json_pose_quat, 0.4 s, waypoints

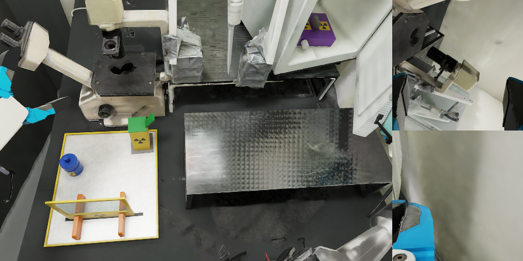R 305 -604 287, 74 -58 -34, -62 -79 -1, 0. L 453 265 382, 92 -36 -16, 32 44 84, 125. Camera -3 10 856, 50 -12 -86, -14 -99 6
{"right": {"position": [0.305, -0.604, 0.287], "rotation": [0.186, 0.772, -0.269, 0.544], "gripper": 0.000}, "left": {"position": [0.453, 0.265, 0.382], "rotation": [0.614, 0.486, 0.587, 0.205], "gripper": 0.125}}

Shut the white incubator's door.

{"right": {"position": [0.327, -0.549, 0.298], "rotation": [0.155, 0.783, -0.218, 0.561]}}
